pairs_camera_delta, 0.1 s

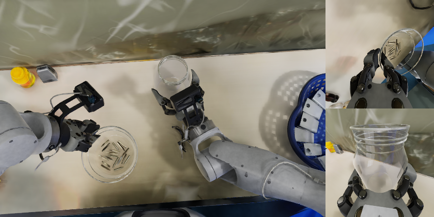R 22 -79 760, -48 -84 23, 88 -47 12, 108. L -171 70 703, 42 11 90, 68 62 -39, 2. Camera 797, 0 -25 -97

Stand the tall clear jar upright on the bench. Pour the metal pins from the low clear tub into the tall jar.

R: position x=-1 y=+0 z=+2 rotation rx=+0.4 ry=-0.5 rz=+0.1 grip=-40 | L: position x=+2 y=-4 z=-6 rotation rx=+1.1 ry=+0.2 rz=-0.1 grip=-2
